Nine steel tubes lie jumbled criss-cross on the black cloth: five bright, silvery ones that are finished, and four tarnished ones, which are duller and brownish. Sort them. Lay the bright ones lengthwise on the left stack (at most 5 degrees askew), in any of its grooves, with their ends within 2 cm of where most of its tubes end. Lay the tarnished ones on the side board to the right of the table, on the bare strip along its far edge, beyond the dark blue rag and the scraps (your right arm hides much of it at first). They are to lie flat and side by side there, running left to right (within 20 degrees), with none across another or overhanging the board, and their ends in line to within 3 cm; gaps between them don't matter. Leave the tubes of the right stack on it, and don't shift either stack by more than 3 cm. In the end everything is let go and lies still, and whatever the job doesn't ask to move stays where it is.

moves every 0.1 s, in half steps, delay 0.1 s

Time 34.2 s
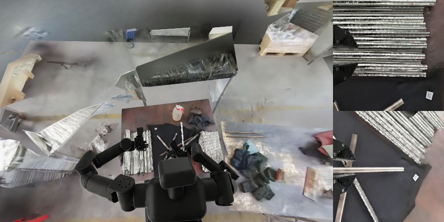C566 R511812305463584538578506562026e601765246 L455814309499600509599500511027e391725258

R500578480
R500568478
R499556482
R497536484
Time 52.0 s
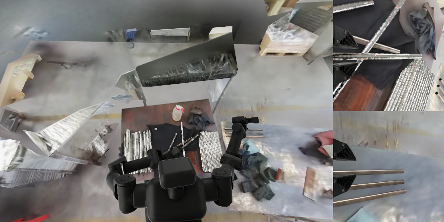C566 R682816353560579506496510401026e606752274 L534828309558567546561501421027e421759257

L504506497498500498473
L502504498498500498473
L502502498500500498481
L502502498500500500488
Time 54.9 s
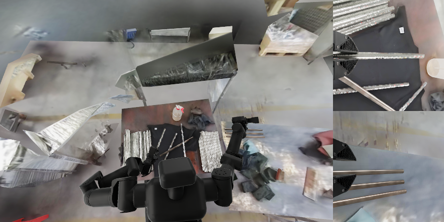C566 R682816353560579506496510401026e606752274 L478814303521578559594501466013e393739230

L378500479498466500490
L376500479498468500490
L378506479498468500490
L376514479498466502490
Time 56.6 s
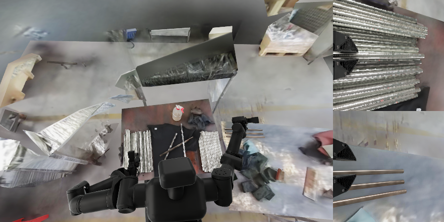C566 R682816353560579506496510401026e606752274 L437828297493579561599500510014e386723222

L500500500500500500506
hold
hold
hold
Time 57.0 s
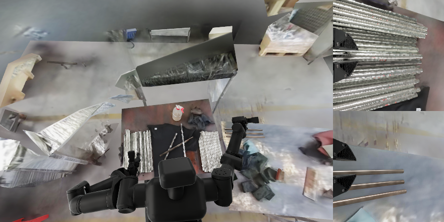C566 R682816353560579506496510401026e606752274 L437828298493579561599500510020e386723222

L500486498
L500472498
L502446502500500500507
L505430503500500498507
L550434518499502496506
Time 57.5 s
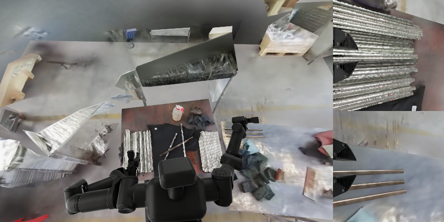C566 R682816353560579506496510401026e606752274 L437821297493579561599500511023e384720224

L590448529497502496500
L622468545501502492500
L627484555502502489500
L629496552500500490500
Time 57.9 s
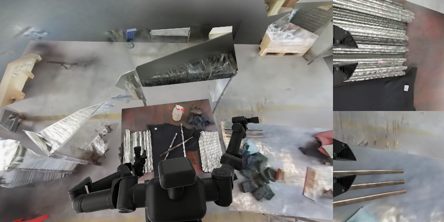C566 R682816353560579506496510401026e606752274 L454813302496580559600498510027e389730225

L629500550499500492500
L631500550499502492500
L629500550499502492500e617602542
L628502548499502492500e623586543
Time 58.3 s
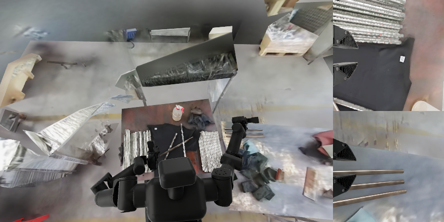C566 R682816353560579506496510401026e606752274 L480814312500582558599493509027e409756230

L628504546497502492500
L626504545497502494500
L628502544497502494500
L630504544e623526549
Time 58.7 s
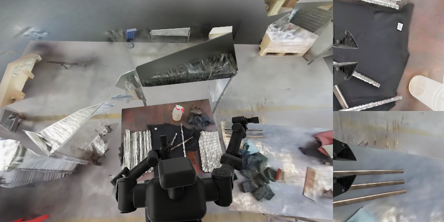C566 R682816353560579506496510401026e606752274 L505815320505583556599489509027e432769240

L628504544497502496500e618514548
L612504535497504494500
L593502534
L567502525498502498500
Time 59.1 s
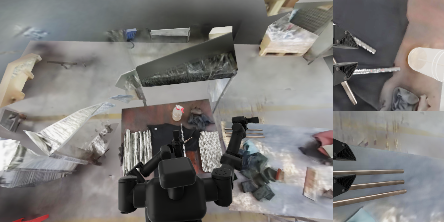C566 R682816353560579506496510401026e606752274 L529816328508583555599486507027e453772249

L549500516
L522500510e507492525
L509500503e495494517
L498500502
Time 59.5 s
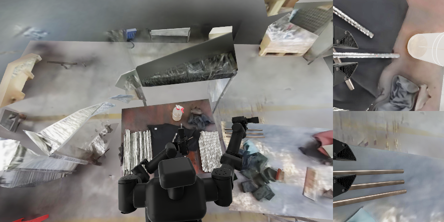C566 R682816353560579506496510401026e606752274 L538816331510584553599484507027e460770254

L496502501
L496502501
L496502501
hold
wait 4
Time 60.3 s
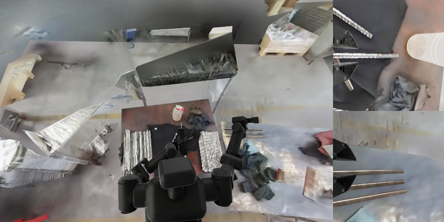C566 R682816353560579506496510401026e606752274 L537816331509584554599485507027e460770255

hold
L506530497
L509560496
L512574490
L512562490
L512550490e497498509
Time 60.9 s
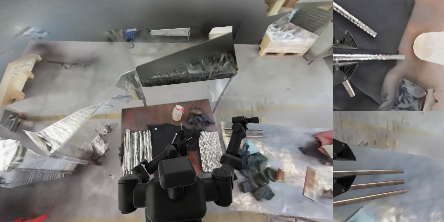C566 R682816353560579506496510401026e606752274 L538826331509584554599485507027e460770254

L509530492e493496516
L502516500
L502504502502500500473
L502502500500500500473
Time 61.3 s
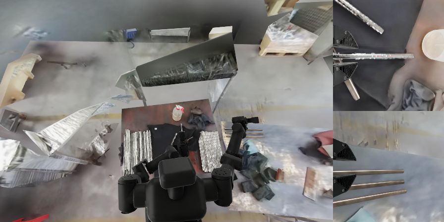C566 R682816353560579506496510401026e606752274 L540832330509584554599485507023e460770255

L502500500500500498481
L502500500500500498488
L502500500500500500488
L500500498500500500488
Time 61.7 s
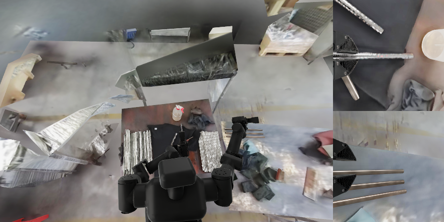C566 R682816353560579506496510401026e606752274 L540832330509584554599485507013e460770255

L500488498
L500476500
L504446501512500500490e483498509
L503424506526500499490e476500502
L506446501520502498490
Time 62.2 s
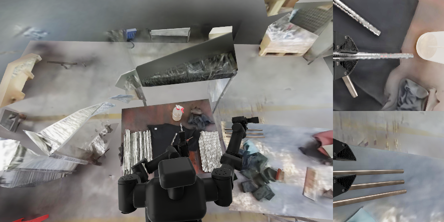C566 R682816353560579506496510401026e606752274 L539825330508581558599485507013e458770256

L506482497
hold
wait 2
L473496495
L445494487500500502490
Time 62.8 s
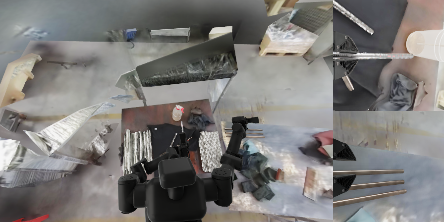C566 R682816353560579506496510401026e606752274 L539821330509577563599484505013e455770255

L405494480499498504490
L386490478
L374490476501498504490
L376488475501498504490
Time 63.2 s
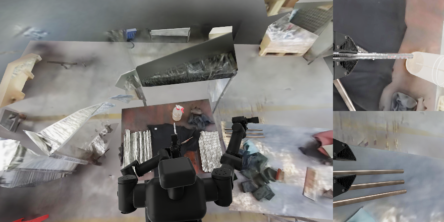C566 R682816353560579506496510401026e606752274 L520820326507578562599487506013e439769250

L377490473499498504490e404476442
L374488476e408468437
L373490474501498504490
L371490474501498506490
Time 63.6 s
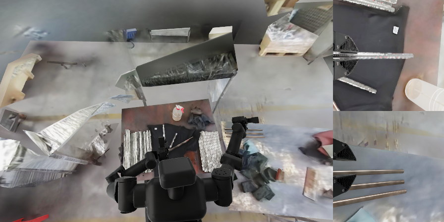C566 R682816353560579506496510401026e606752274 L494818321504578562599490507013e419762240

L375490471499498504490
L373488474499498504490
L374488476499498506490e417408456
L373490474499498506490e426398460
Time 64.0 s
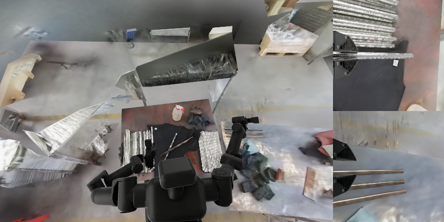C566 R682816353560579506496510401026e606752274 L469816316501578562599493508013e399746232

L373490472499496506490
L371490472499498508490
L375498471499498506490
L373506470499498506490
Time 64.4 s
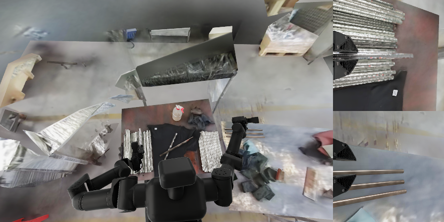C566 R682816353560579506496510401026e606752274 L444814311497578562599496510013e386724228

L404538474497500507490
L435564479497500509490
L473564486
L493552493
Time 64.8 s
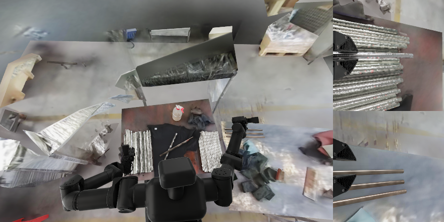C566 R682816353560579506496510401026e606752274 L427821307493578562599501510013e382713228

L502534500
L502522502
L503508504
hold
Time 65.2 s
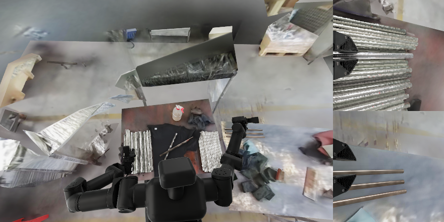C566 R682816353560579506496510401026e606752274 L426828307493578562599501511013e384719226

hold
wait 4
R477500496496484501500 L500500500500500500514
R454500492492466501500 L500500500500500500508
R433504479486448499500 L500500500500500500506
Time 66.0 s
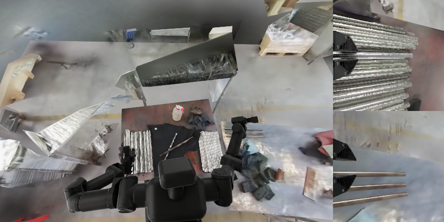C566 R678816353559580509504509400026e606753270 L426828307493578562599501511017e384720226

R420506474483436495500
R412506471484432493500 L500486500
R410506471484432493500 L500474500
R408506472484430493500 L498450500500500500507
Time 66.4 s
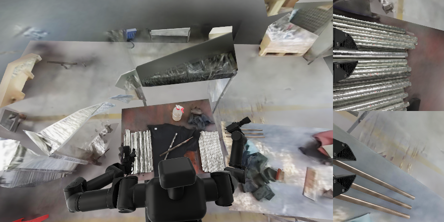C566 R661816350553581527547499411026e611758252 L427826307493578562599500511020e384718227

R408506474486430490500e529488426 L498434498498500500507
R408508472488430490500e531480432 L500436500500500500506
R406506472490432492500 L502448500
R410504473492432489500 L499474496
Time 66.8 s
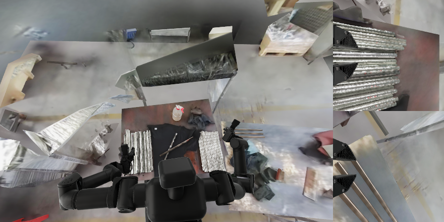C566 R642816346539581545583490445026e618754238 L426815308493578562599500511027e381707231

R404508472492430489500 L499492494
R403510468494428491500 L499500494
R403510468495428493500 L499502496
R403510466495430493500
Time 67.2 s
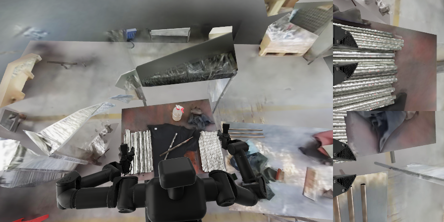C566 R624816342518580558598484492026e628743230 L427812308493578562599500511027e381703232

R401508467497430494500e539434493
R401510467495430497500e535436504
R402512465496430499500
R403508468496430499500
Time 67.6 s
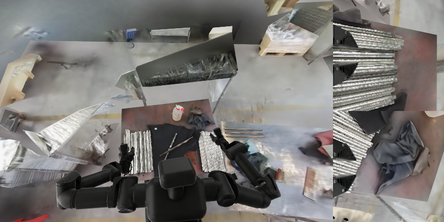C566 R604816338490580559589481541026e636730230 L427812307493578562599500511027e381703232

R403512466494430499500
R405508470494430501500
R410506473494430501500
R409504478492432501500
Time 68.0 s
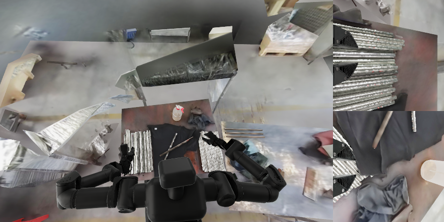C566 R584817332462582544557484580026e640721239 L426813307493578562599500511027e381703232

R408500484492432501500
R403496491494434503500
R401494491494434503500
R399494492492432501500
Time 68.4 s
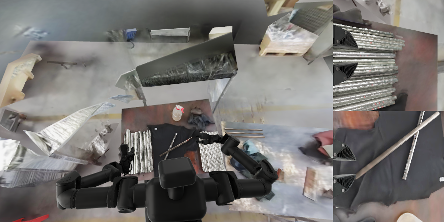C566 R566818327447584514511490599026e636728248 L426813307493578562599500511027e381703232

R401494493492432499500
R410494496494442499500
R420494498494450499500
R443496498496464499500
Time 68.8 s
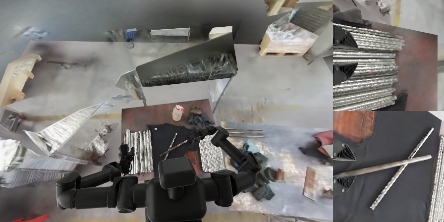C566 R549818323449584484466498594026e625741260 L426813307493578562599500511027e381703232

R458496501498476500500
R482498501500488500500
R492500501
hold
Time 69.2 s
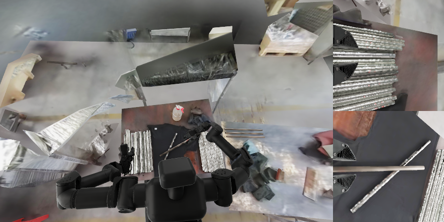C566 R542818323452584475453499588026e619745267 L426813307493578562599500511027e381703232

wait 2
R497532496
R495560497
R494576491
R496548491
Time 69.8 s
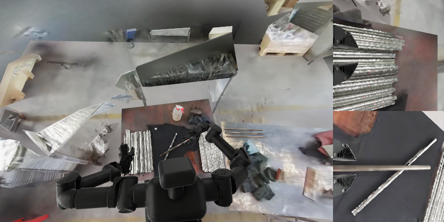C566 R542825324452584476453498588026e617747268 L426813307493578562599500511027e381703232

R497536492
R495536497
R495532495
R497518496
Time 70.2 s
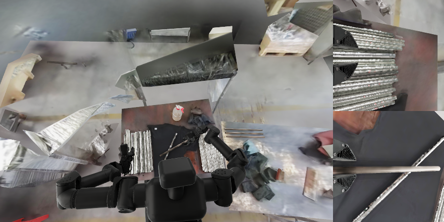C566 R542833323452584475453499588026e614749268 L426813307493578562599500511027e381703232

R498506500498500500473
R498502500500500500473
R496498501500500500481
R498498498500500500487
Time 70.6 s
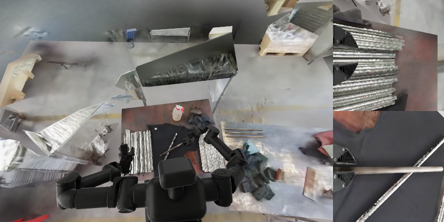C566 R541835323452584475453499588014e613750268 L426813307493578562599500511027e381703232

R498500498500500500486
R498500498500500500486
R498488498
R498476498
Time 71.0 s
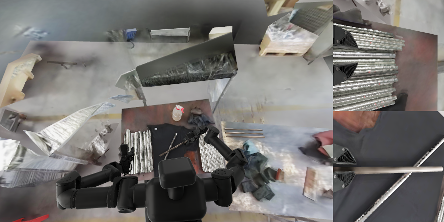C566 R541834323453584475453499588014e613750268 L426813307493578562599500511027e381703232

R500458498502498498490
R500448500503500495490
R498442502503500495490
R498444500503500495490
